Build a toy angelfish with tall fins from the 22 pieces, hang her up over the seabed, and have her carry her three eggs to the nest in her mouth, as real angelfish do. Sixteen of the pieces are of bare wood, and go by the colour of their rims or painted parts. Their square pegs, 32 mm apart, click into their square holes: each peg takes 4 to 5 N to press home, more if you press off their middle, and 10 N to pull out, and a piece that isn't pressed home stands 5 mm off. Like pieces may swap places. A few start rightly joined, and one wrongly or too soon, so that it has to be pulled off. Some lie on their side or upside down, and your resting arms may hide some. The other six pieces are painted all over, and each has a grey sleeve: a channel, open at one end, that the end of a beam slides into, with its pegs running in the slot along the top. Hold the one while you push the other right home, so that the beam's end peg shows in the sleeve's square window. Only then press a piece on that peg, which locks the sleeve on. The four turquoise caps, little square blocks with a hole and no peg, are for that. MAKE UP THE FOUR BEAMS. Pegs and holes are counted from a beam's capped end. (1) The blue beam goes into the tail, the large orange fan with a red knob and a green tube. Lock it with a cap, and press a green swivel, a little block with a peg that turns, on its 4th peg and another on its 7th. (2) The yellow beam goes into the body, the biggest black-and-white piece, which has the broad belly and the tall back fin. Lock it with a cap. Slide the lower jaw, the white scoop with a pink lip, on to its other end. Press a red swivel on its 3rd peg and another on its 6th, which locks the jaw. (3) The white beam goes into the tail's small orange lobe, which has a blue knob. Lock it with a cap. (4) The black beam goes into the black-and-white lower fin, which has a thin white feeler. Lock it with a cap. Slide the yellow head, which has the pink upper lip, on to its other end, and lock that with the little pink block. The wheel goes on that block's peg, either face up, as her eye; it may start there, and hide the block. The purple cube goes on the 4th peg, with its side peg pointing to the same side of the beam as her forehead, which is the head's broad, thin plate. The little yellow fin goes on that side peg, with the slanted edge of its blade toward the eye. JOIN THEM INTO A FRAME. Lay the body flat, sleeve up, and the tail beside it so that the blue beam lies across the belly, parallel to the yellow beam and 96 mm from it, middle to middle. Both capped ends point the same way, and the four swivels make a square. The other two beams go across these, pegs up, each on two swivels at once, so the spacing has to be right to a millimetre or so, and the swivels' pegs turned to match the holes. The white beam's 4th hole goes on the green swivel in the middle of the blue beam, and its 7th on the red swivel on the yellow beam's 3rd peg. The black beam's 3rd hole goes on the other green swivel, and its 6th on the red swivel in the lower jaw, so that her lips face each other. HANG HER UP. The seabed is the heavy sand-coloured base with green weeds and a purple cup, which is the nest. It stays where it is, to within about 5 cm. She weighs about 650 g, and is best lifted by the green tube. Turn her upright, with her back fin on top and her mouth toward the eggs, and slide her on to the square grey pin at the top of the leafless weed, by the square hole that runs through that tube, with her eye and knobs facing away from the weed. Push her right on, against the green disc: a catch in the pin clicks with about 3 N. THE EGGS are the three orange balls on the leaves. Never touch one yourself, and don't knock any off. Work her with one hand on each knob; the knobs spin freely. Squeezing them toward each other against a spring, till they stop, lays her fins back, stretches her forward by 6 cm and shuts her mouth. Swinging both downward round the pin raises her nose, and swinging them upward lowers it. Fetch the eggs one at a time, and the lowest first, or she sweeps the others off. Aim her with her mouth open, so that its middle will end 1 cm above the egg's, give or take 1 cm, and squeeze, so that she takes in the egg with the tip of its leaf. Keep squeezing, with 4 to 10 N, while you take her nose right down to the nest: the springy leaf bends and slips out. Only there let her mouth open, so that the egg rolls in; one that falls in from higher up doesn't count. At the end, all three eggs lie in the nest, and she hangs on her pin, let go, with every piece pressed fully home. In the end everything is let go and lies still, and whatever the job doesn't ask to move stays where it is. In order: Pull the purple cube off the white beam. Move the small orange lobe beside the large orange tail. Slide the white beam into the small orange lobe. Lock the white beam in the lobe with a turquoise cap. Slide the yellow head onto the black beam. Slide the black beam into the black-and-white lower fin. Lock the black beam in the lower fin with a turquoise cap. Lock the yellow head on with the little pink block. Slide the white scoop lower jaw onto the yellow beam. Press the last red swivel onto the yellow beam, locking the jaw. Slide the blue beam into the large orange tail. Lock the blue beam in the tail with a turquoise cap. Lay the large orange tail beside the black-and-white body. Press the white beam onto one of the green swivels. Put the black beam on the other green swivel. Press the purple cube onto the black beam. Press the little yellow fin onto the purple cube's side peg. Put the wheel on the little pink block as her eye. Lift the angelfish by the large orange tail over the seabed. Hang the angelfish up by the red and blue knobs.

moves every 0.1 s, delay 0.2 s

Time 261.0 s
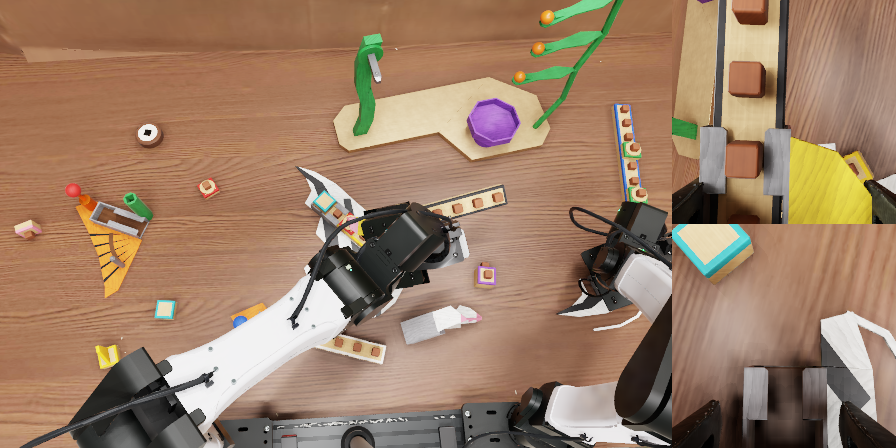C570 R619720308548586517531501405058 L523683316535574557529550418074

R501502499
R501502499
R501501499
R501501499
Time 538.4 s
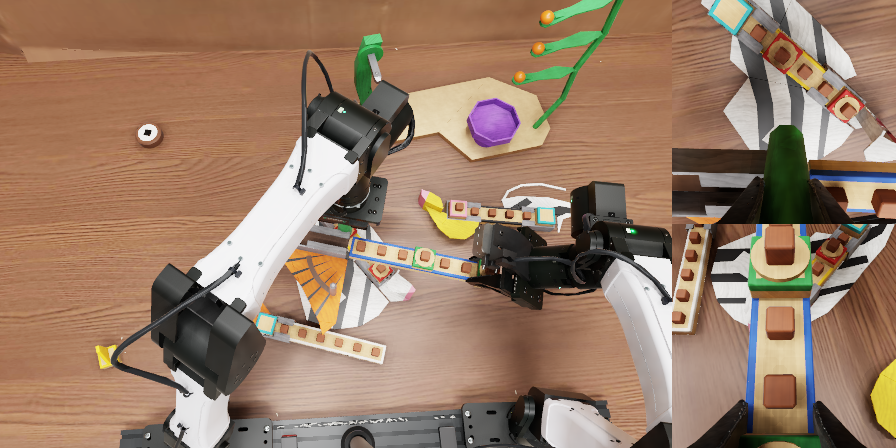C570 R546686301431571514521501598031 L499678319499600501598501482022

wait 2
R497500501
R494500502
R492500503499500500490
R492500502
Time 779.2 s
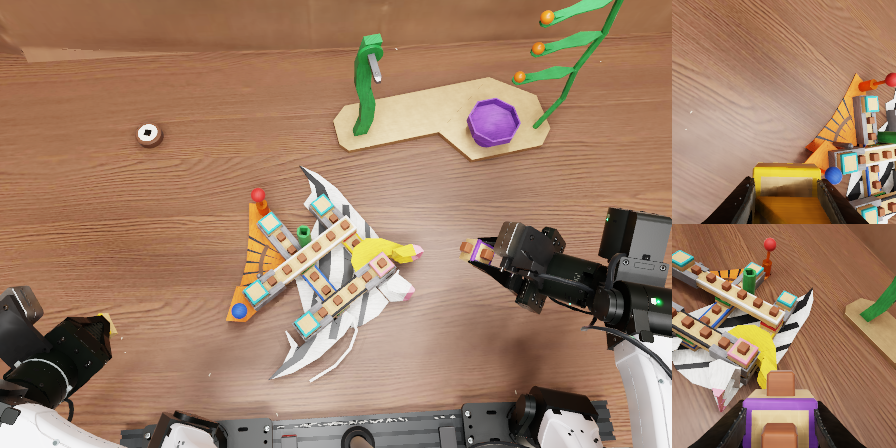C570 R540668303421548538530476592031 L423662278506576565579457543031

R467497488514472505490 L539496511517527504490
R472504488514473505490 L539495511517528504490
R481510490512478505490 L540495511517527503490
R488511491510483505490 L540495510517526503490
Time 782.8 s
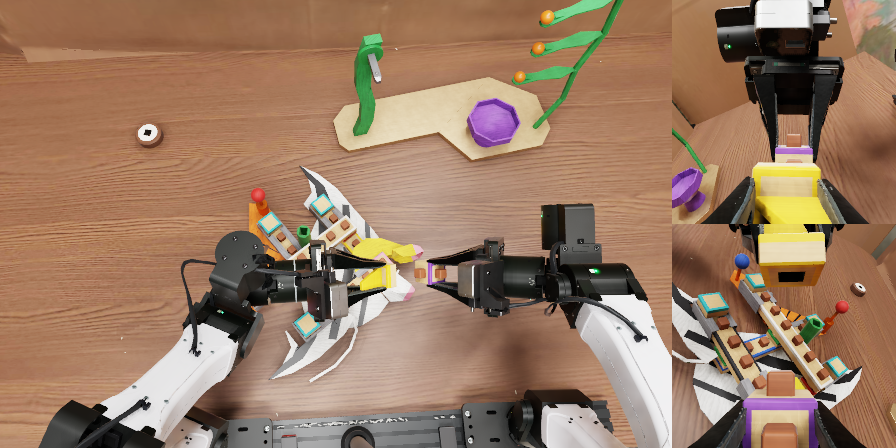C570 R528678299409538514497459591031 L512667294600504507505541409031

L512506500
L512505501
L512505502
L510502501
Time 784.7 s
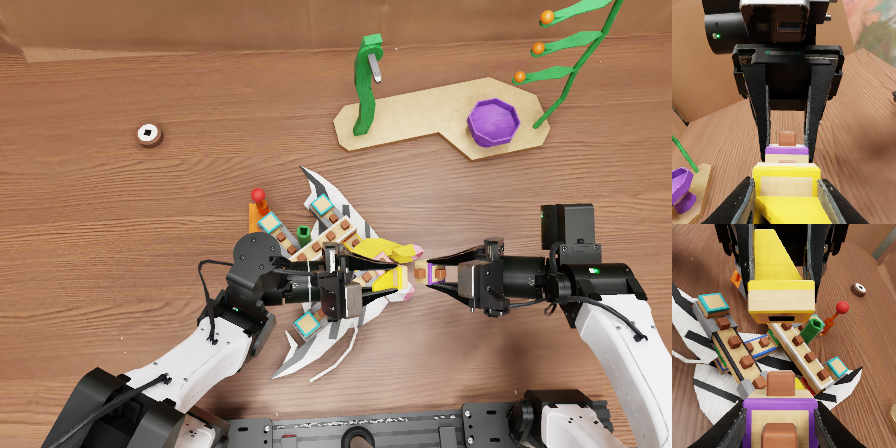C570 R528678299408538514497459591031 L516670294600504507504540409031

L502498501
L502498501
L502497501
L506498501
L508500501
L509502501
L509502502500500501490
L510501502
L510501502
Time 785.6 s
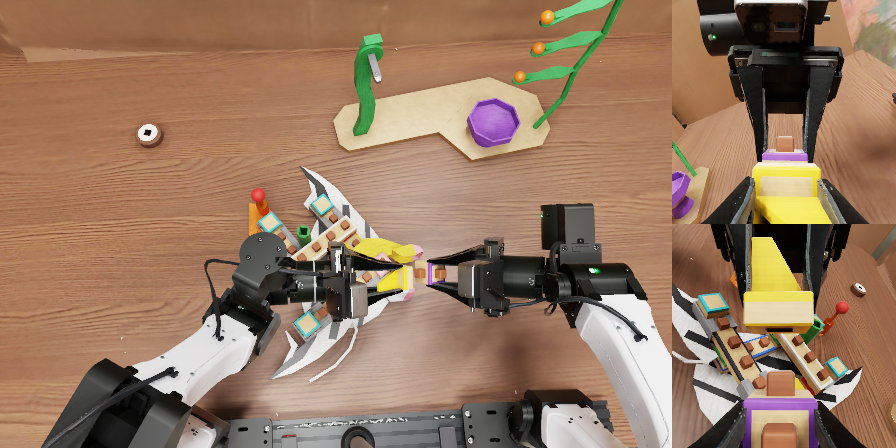C570 R528678299408538514497458591031 L519670294600504505503541409031

L507503501
L504502502
L502500502
L502499501
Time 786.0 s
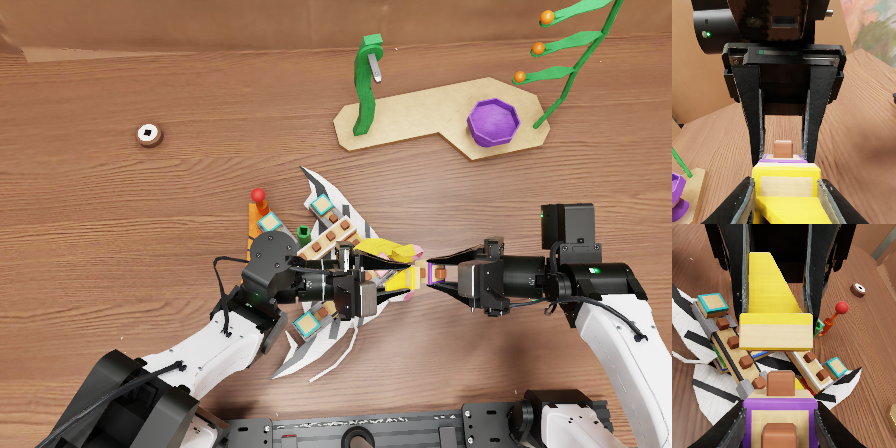C570 R528678299408538514497458591031 L521671295600505506503540408031

L501498500
L501498500
L501498500
L501498500
L501498500
L501498500
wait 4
L502501501
L504503501
L503503501
L501505501
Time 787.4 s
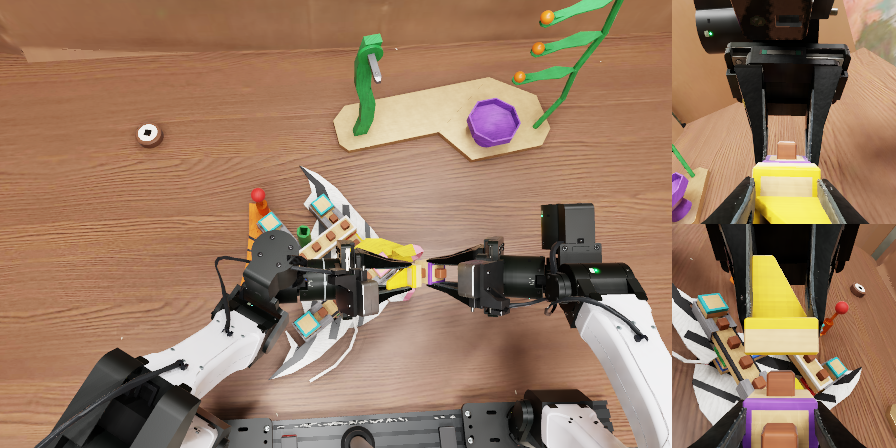C570 R528678299408538514497458591031 L522670295600504506503541409031

L500503501
L500503501
L500503501
L500503501
L500503501
L500503501
L500503501
hold
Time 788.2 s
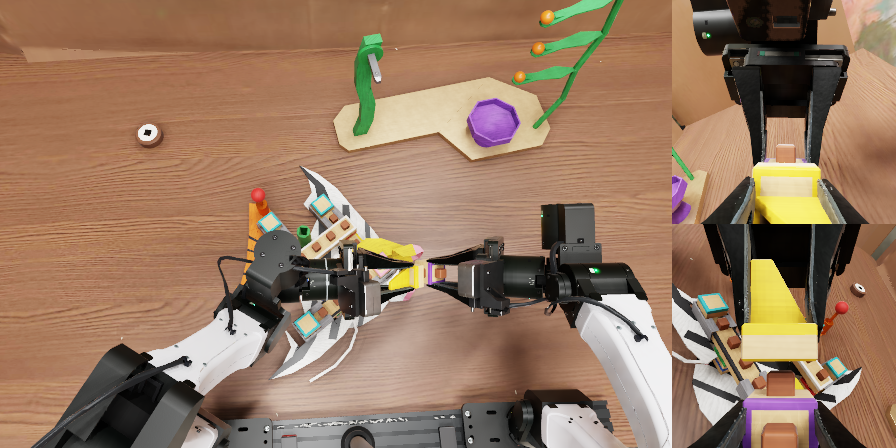C570 R528678299408538514497458591031 L522671295600505505503541409031

hold
hold
hold
hold
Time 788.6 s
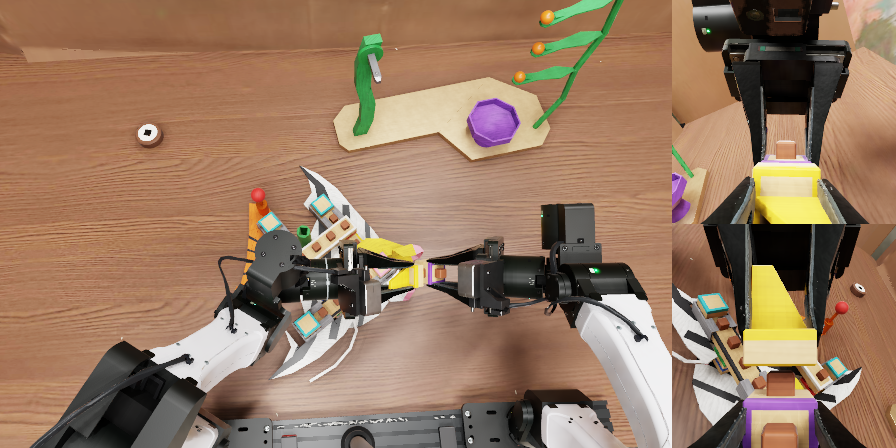C570 R528678299408538514497458591031 L522671295600505506503541409031

L501501501500501500490
L502502501
L503502502
L504502501
L503501500
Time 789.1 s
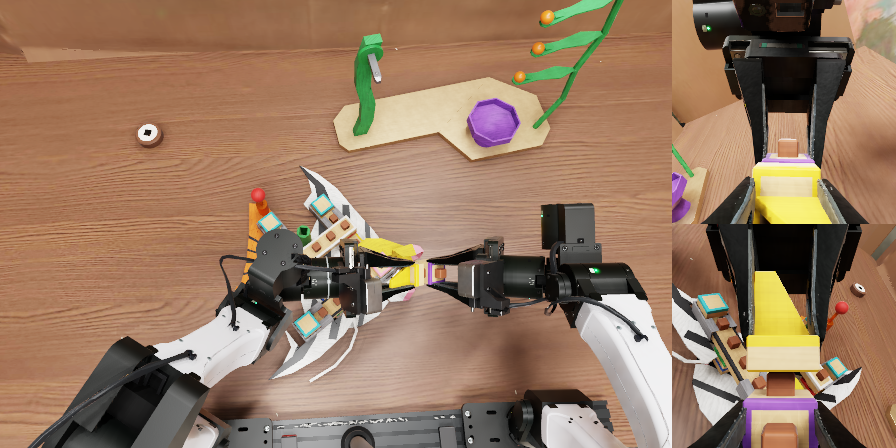C570 R528678299409538514497458591031 L522672296600505506503541409031

L503501499
R499498499 L502501499
R499499499 L502501499
R499499499 L502501498
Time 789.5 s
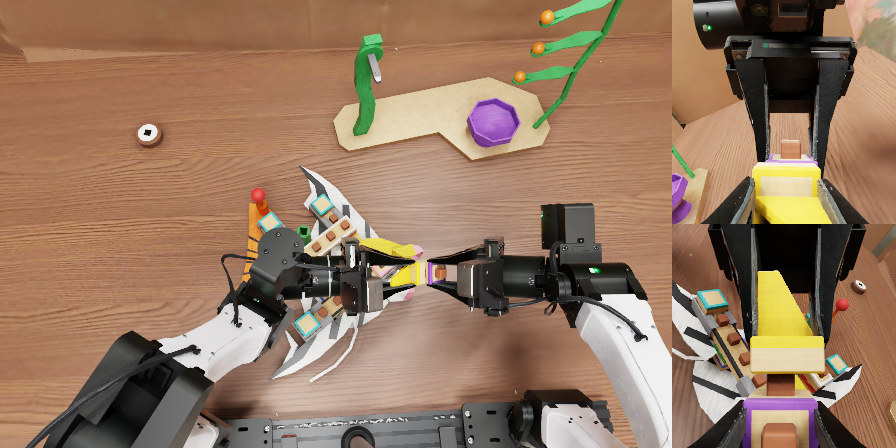C570 R529678299409539515497458591031 L523672297600505506503541409031

R499499499 L502501498
R499499499 L502501498
R499499499 L502501498
R499499498 L502501498
R499498499 L501501499
R499499498 L501502499
R499498499 L501502499
R499498499
R499498498 L500502499
R499498499 L500503499498501501490
R499498499 L500503499
R499498499 L500504499
R499498498 L500504499
R499497498 L500504499
R498497498 L500503498
R498497499 L500503498
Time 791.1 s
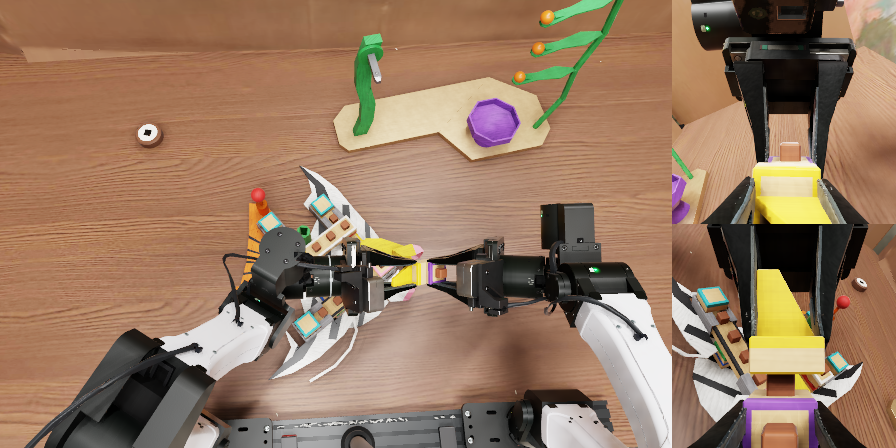C570 R529679299409540515497459591031 L523672297600505505503541409031

R498497498 L500503499
R498497498 L500503499
R498497498 L500503499
R498497498 L500503498
R498497498 L499503498
R498497498 L499503499
R498497498 L500503498
R498497498 L500503498
R498497498 L499503498
R499498499 L500503499
R499499499500500500490 L500503499498500501490
R499500499 L500504499
R500502500 L500504499
L500504499
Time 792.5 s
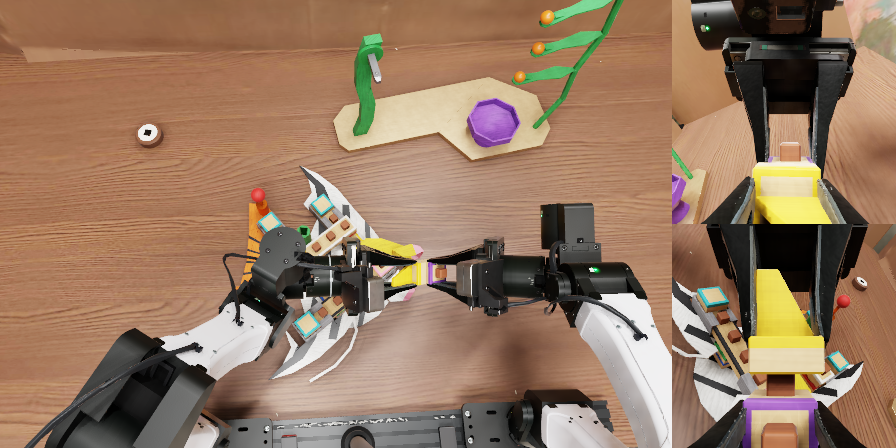C570 R529679299409540515497459591031 L523672297600505505503541409031

L500504499
L500504499
L500504499
L500504499
L500503499
L500503499
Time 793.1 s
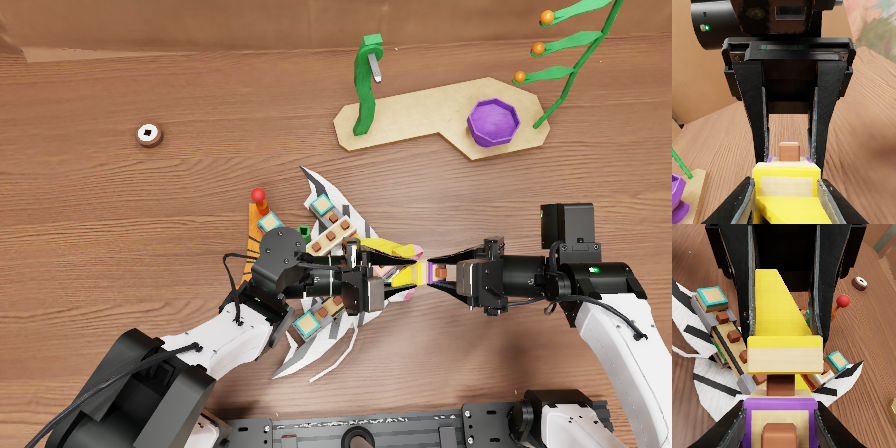C570 R529679300410540515497459591031 L523673297600505505503541409031

R499501498 L500502499
R499501498 L499502500
R500501498 L499502499
L500502499
hold
hold
L499502500
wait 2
R499500499 L500502500
R498498499
R498497499500499502490
R497496499500499503490
R497496499500499503490
R497496498500499503490
R497495498500499503490
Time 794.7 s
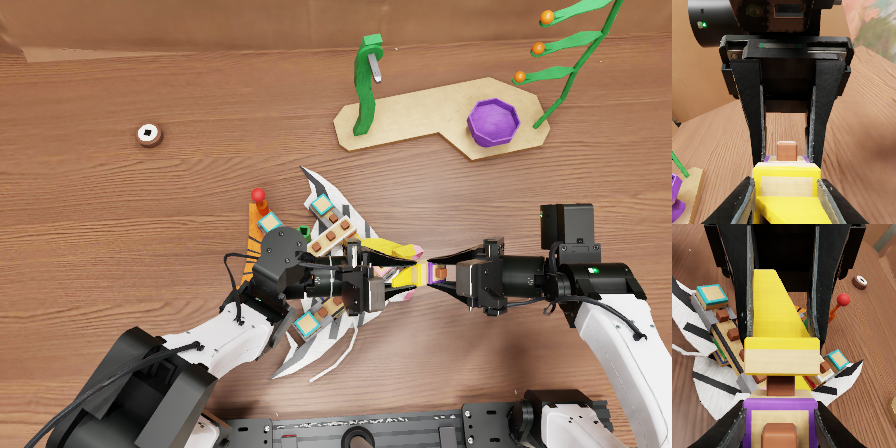C570 R529680300410540515497459591031 L523673296600505505502540408031

R497495498
R497495498
R497495498
R497495498
R497495498
R497495498
R497495498
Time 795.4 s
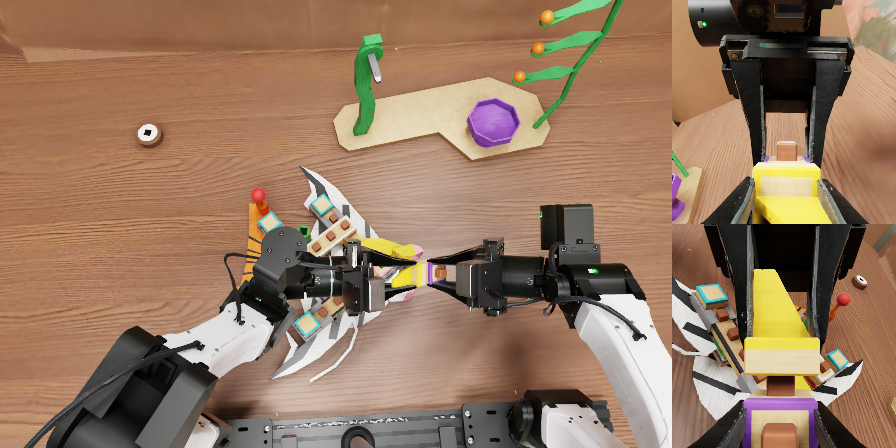C570 R529680300410540515497459591031 L523673296600506505502540408031

R497495498
R497495498
R497495498
R497494499501499503490 L500503500498500501490
R497494499501498503490 L499506500497499502490
R497493499501498503490 L499508501497499502490
R497492500502498503490 L499507501497499502490
R497491500502498503490 L499508501497499502490
R497491500502498503490 L499509501496499502490
R496490500502498504490 L498510501496499503490
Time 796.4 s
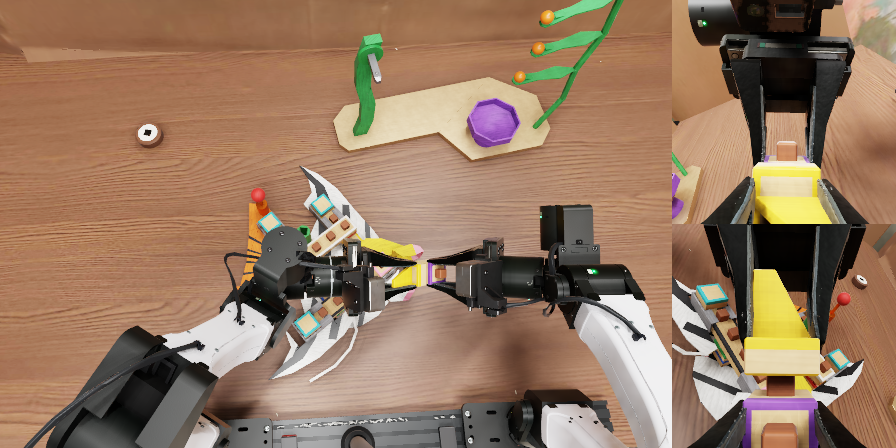C570 R529680300410540515497459591031 L523674296600506505502539408031

R496490500502498504490 L498510500496499503490
R496489500502498504490 L498509500497499502490
R496488500503498504490 L498508500498499502490
R496488500503498505490 L498508500497499502490
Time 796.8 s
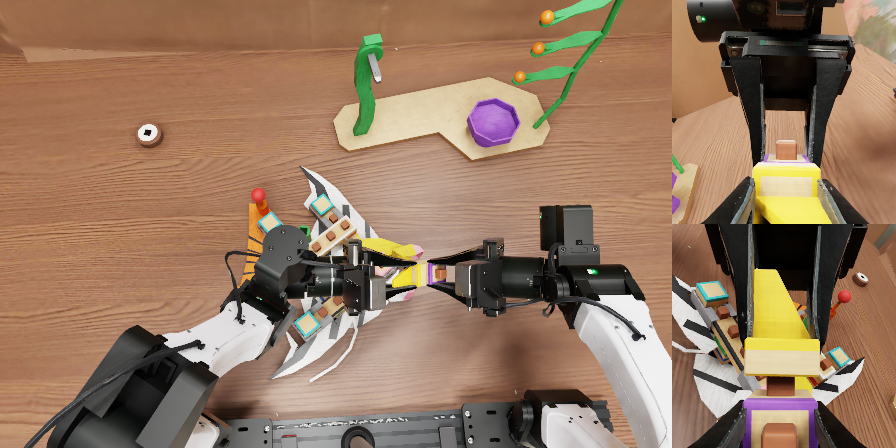C570 R529680300410541515497459591031 L523674296600507504501538407031

R496488500503498505490 L498508500498499502490
R496488500502498505490 L498508500498499502490
R496488500502498504490 L498508500498499502490
R496488500502498504490 L498508500
R496488500502498505490 L498508500498499502490
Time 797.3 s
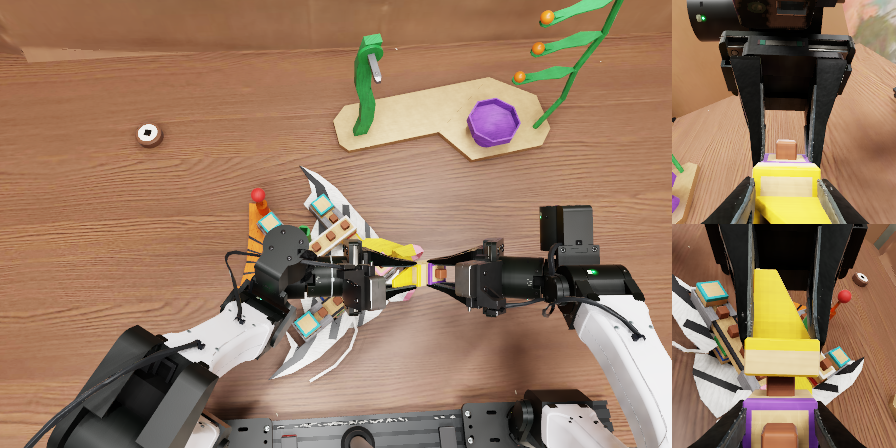C570 R529681300410541516497459591031 L523675297600507504501537407031

R496488500502498505490 L498508500498499502490
R496488500502498504490 L498507500498499501490
R496488500502498504490 L498507500498499501490
R496488500503498505490 L498509500497499502490
R496488500502498505490 L498508500497499502490
R496488500502498505490 L498508500497499502490
R496491500502498504490 L498505500498499501490
R497494500501499503490 L497503500
R498497500500499501490 L497501499499500501490
R499499499500500500490 L497499499500500500490
R499499500 L497497499
L496497500502500498490
L495497500503500497490
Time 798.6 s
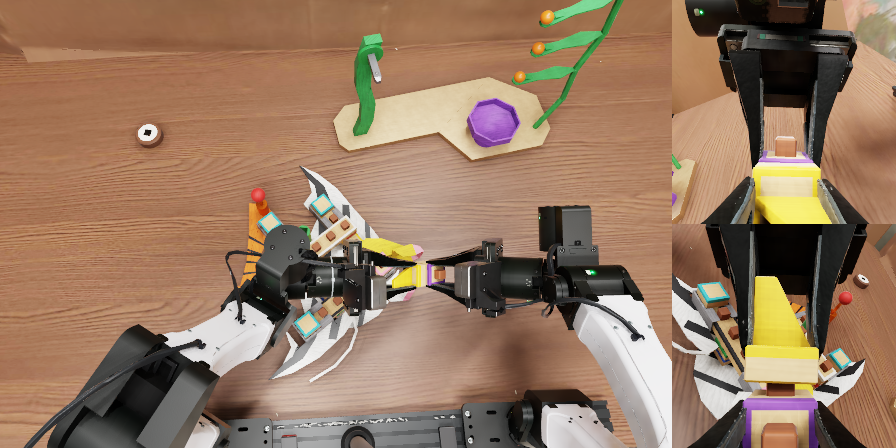C570 R529681299410540515497459591031 L523675296600508504501536407031

L494498500503500496490
R502503502 L494500500502500495490
R502504502500502497490 L494500500501500497490
R502504502499502497490 L494500499
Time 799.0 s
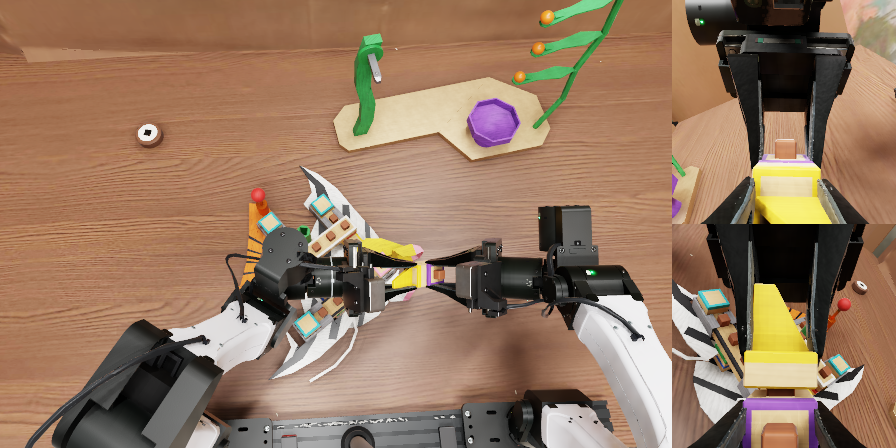C570 R528680299409538514497458591031 L524675296600504504502541409031

R502504502499501497490 L494499498
R503503502500501497490 L495499498
R502503502500501497490 L495499498
R502503502500501497490 L494499498
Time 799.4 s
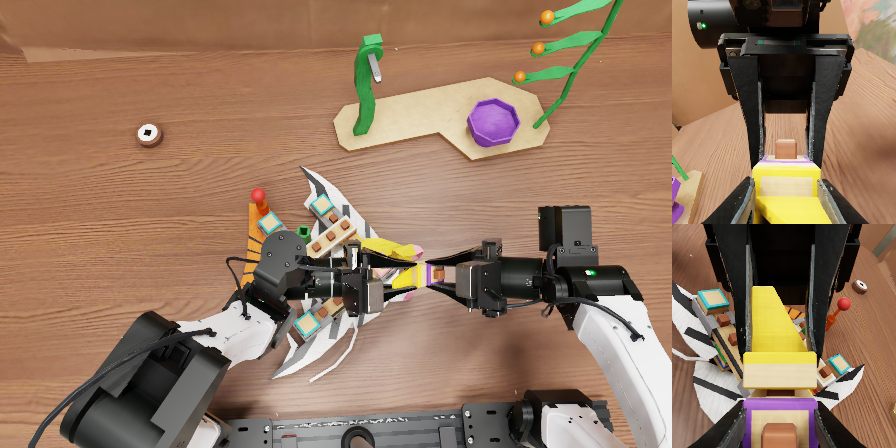C570 R528680299409538514497459591031 L524675296600503504502540409031

R502503502500501497490 L494499499
R503503502500501497490 L494499499
R502503502500501497490 L494499498
R502503502500501497490 L495499498
R502503502500501497490 L495499498
R502503502500501497490 L494499499
R502503502500501497490 L494499499
R497497499501499501490 L498503500498500501490
R492490495501497504490 L502507501497499503490
R490485493501496507490 L502509503496498503490
R488479492502495510490 L502509505497497503490
R486476491502493512490 L502511504497497503490
R485473490503491514490 L502513504496497504490
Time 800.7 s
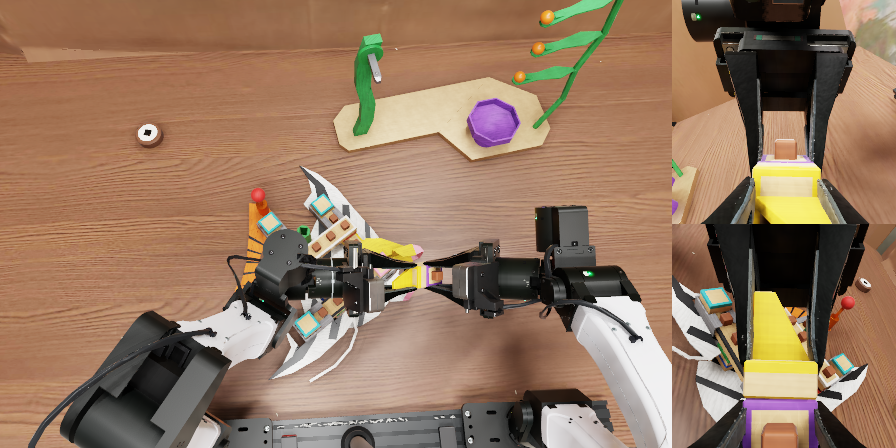C570 R528680299409539514497460592031 L524676296600505504502539408031

R485474489504491513490 L502513503496497504490
R485474489504491513490 L502512503496497504490
R485473488504491513490 L502512503496497503490
R485472488504490513490 L502511503497497503490
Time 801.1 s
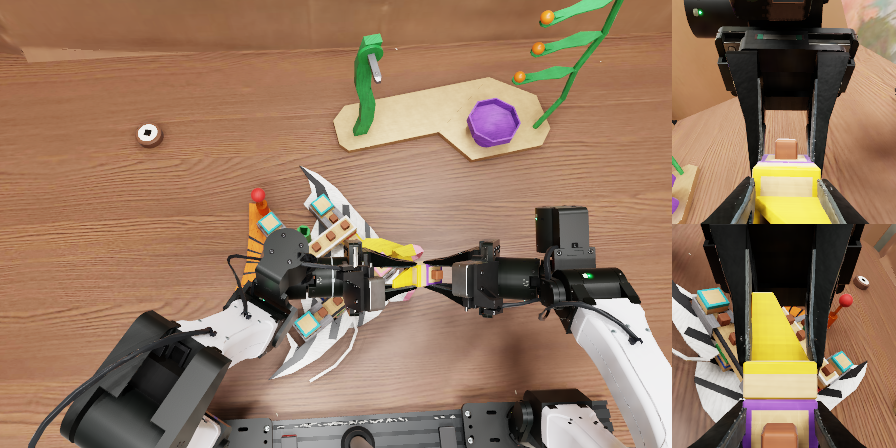C570 R528681299409539515498461592031 L524676297600505504502538408031

R489477491504492510490 L501507502498498502490
R491481493504494508490 L501504502499498501490
R493484494504495507490 L501502501500499500490
R493484494503495507490 L501502501
R494486495503495505490 L500502501500499500490
R496489496503496504490 L500500501501499500490
R498490498503497503490 L500498501502499499490
R499493500503498502490 L499496501503499499490
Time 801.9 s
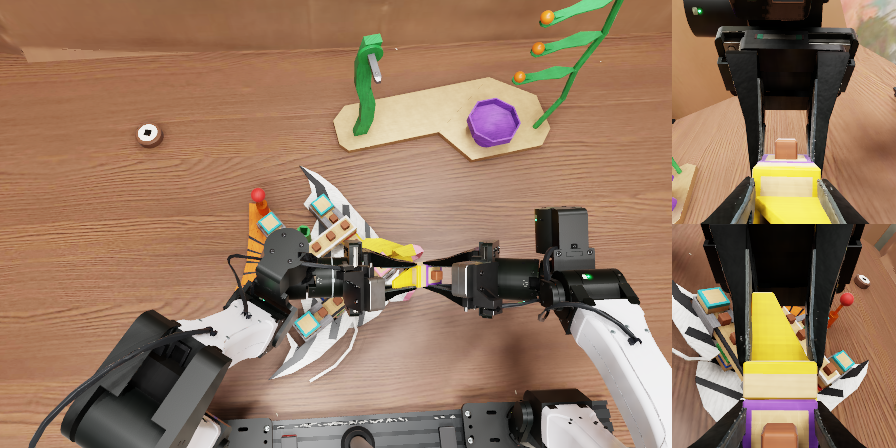C570 R528681299409539515498461592031 L524676296600505504501538407031

R499493501503498501490 L499495501503499499490
R500494501503499501490 L499494501503499499490
R500495502503499500490 L498494501503499498490
R500495502503499500490 L498494501503499498490
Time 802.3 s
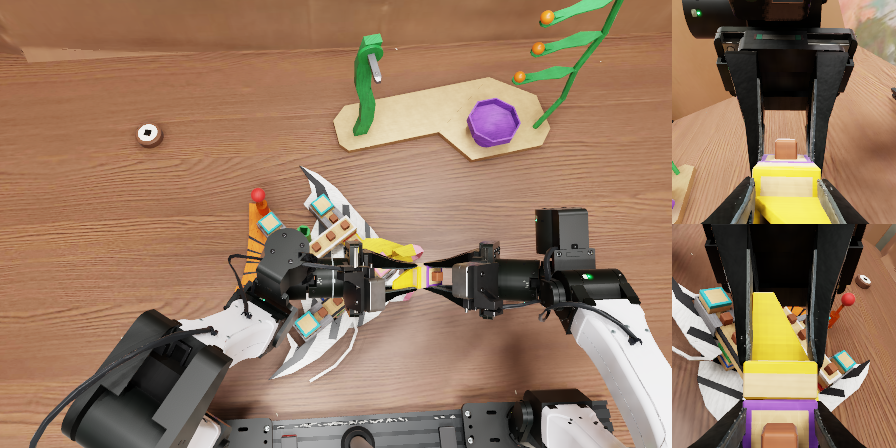C570 R528681299409539514498461592031 L524676296600505503501538407031

R500495502503499500490 L498494501503499499490
R500495502503499500490 L498494501503499499490
R500495502 L498494501503499499490
R500495502 L498494501503499499490
R500495502 L498494501503499499490
R500495502 L498494502503499499490
R500495502 L498494502503499498490
R500495502 L498494502503499498490
R500495503 L498494502503498499490
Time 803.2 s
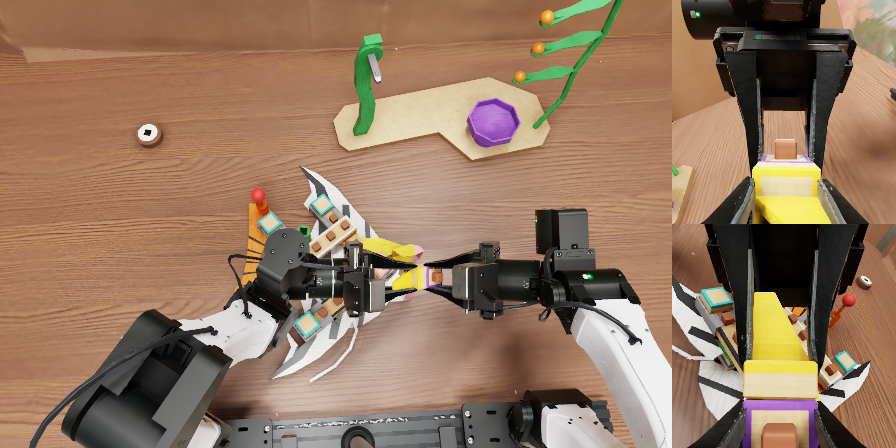C570 R528681298409539514497461592031 L524676296600505503501538407031

R500496502 L498495502503499499490
R500496502 L498495502503499499490
R500496502 L498495502503499499490
R501500502501501499490 L499496501502500499490
R502504501500501498490 L500497500
R502505501 L500497500
R504507502499502496490 L499495500
R505510503499503495490 L499493500503501498490
R505510503499503495490 L499493499503501498490
R505510503499503495490 L499494500503501498490
R505510503498503495490 L499494500503501498490
R505510502498503495490 L499494500503501498490
R505509503499503495490 L499493500503500498490
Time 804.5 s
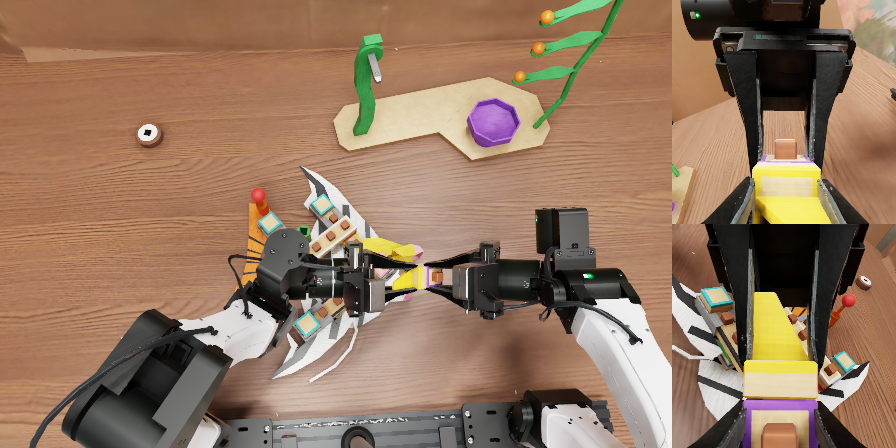C570 R528681298409540514497460592031 L524676296600505503501538408031

R503507502499502497490 L499495500502500499490
R502504501499501498490 L499497501
R501503500499501499490 L499498501501500500490
R501503500 L499497501
R501503500 L499497501
R501503500 L499496501
R501503500 L499496501
R501503500 L499496501
R501503500 L499496501
R501503500 L499496501
R501503500 L499496501
R501503500 L499496501
R501503500 L499496501
R501502500 L499496501
R501502499 L499496501
R500502500 L499496501
R500502499 L499496501502500499528
R500502499 L499496501502500499528
R501502499 L499496501502500499523
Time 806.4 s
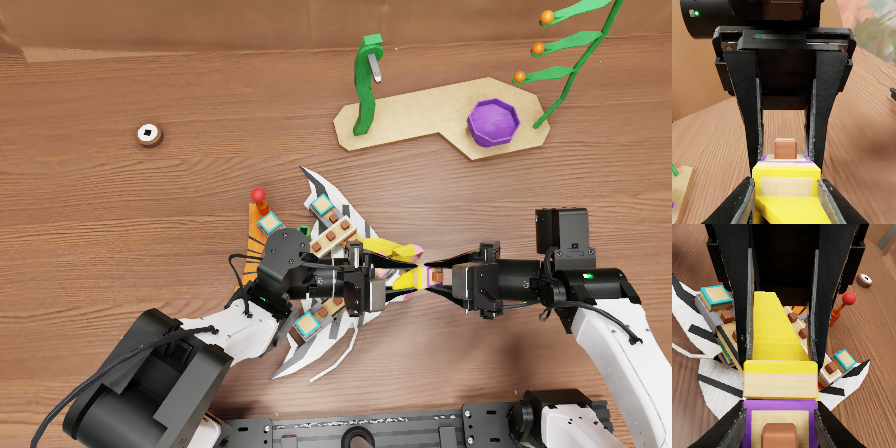C570 R528681299410540514497461592031 L524677296600506503500537407035

R501503500 L499495501
R502504501 L499495501
R502504500 L499495501
R502504500 L499495502
R502504501 L499495502
R502504501 L499495502
R502504501 L499495502
R502504501 L499495502
R502504501 L499496502
R502504500 L499496502
R502504500 L499496501
R501504500 L499496501
R501504500 L499496501
R502504500 L499496501
R502504500 L499496501
R502504500 L499496501
R501504500 L499497501
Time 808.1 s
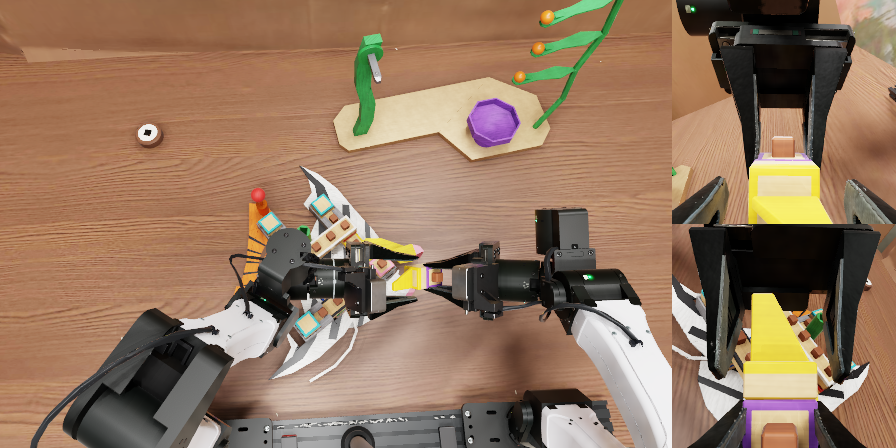C570 R528681298409540514497460592031 L524677296600506502500538407057

R501504500 L500497500
R501504500 L500497499
R501504500 L500497500
R501504500 L500497500
R501504500 L500497500
R501503500 L500497500
R501502500 L500497500
L500497500
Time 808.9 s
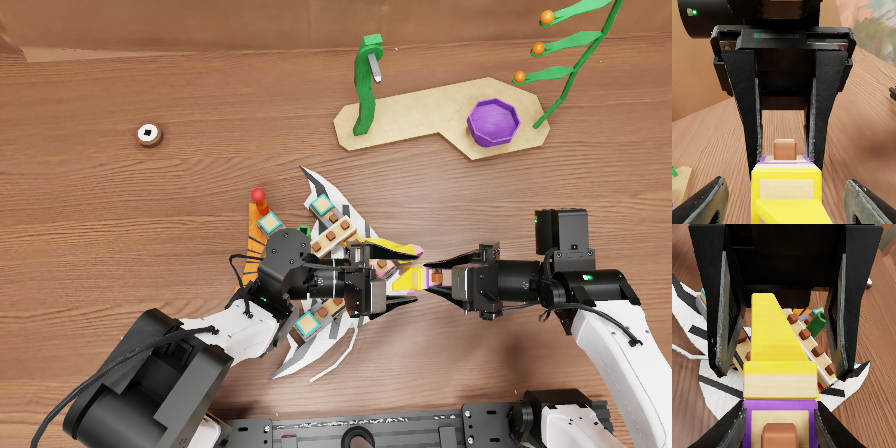C570 R528681298410540514497461592031 L524677296600505502500538407057

L500497500
L486491498
L472485497502500499500
L467484495
L466489497497497501519
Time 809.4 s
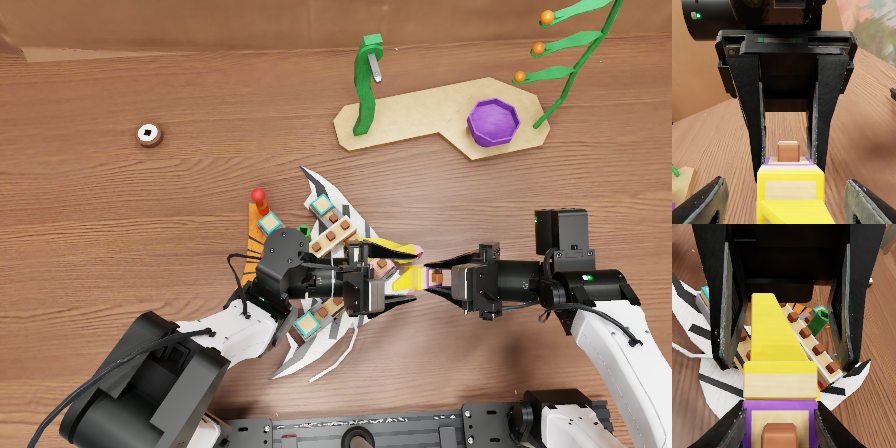C570 R528681298410540515497461592031 L520672297600504504502541409058

L465491502493494502519
L466490505492492502509
R506495503499502499490 L467496511491491503500
R511490505499504499490 L467502518490490503500
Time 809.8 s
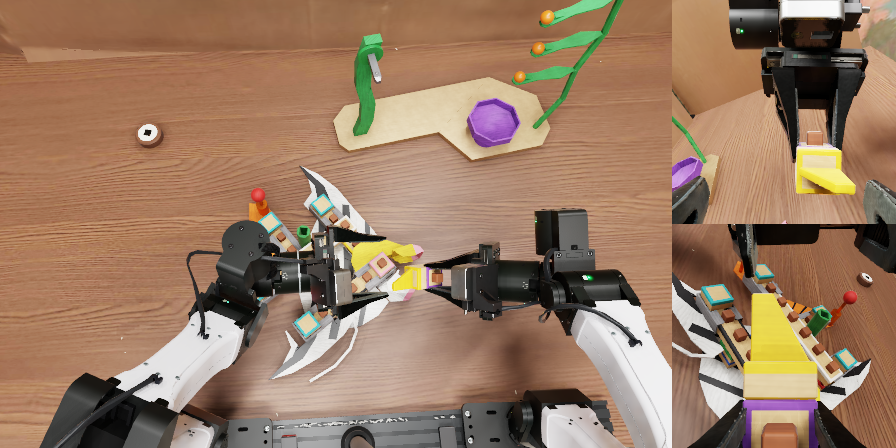C570 R528681298410541515497461592031 L510667299599506512509537408076

R515484510501505499490 L467502524491490503500
R511480513505504499490 L478498518496494501500
R500481514504505498490 L478496517497494501500
R490485511501508496490 L474499520494492502500
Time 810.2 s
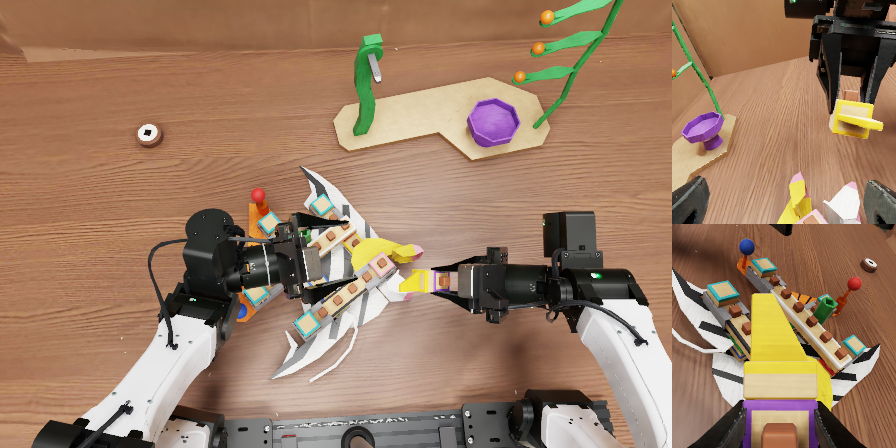C570 R531681298411543517502467594031 L499668306596511524520527406076

R485486510496512496490 L468499526493490503500
R489492504492511498490 L478497518497494502500
R491502502487514497490 L478499519497494502500
R488505503487515496490 L474503521493492502500
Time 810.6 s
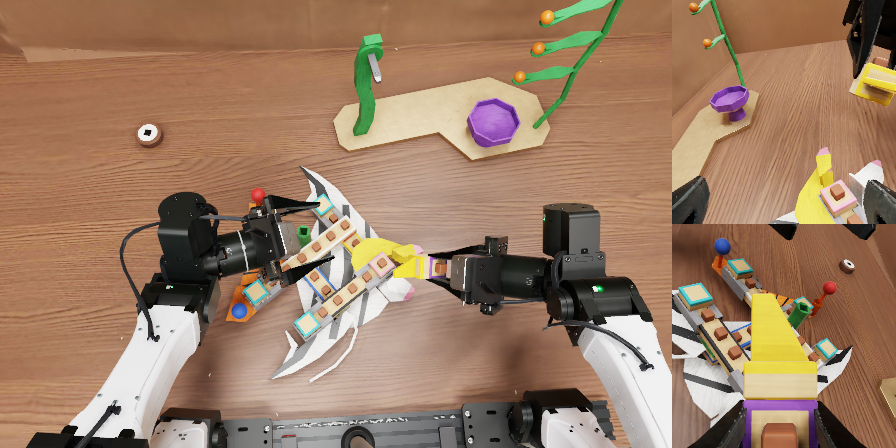C570 R528676301414545524507463593031 L490667313593516533530521407076

R485503504487516496490 L468504528492489502500
R492502505489514497490 L477504520495493502500
R493504506490515497490 L477505521494492502500
R489502506491516496490 L472507524492490503500
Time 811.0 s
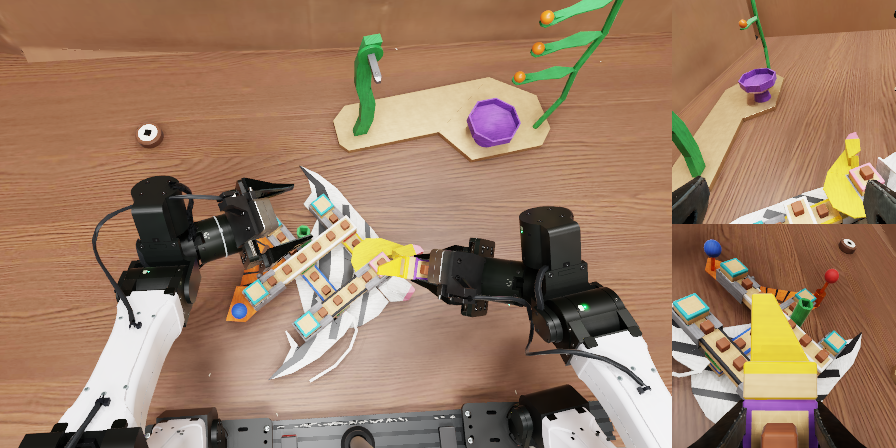C570 R523678300419551527515474595031 L481667320589520541539515409076

R485501506491517496490 L466507531490487504500
R492500507493515496490 L475507523493491503500
R493497510494516496490 L474506523494491503500
R489495511495516496490 L471507525492489503500
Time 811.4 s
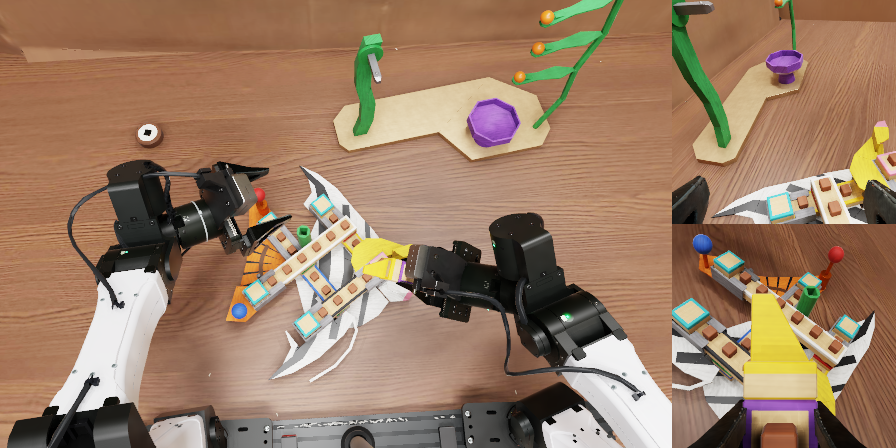C570 R519680299425558530525482595031 L473667327583526548548510413076

R484493512494517496490 L464507530490487504500
R489488514497515498490 L473507522492490503500
R489486516497515498490 L472507523492490503500
R486487514497516498490 L470508525491489503500
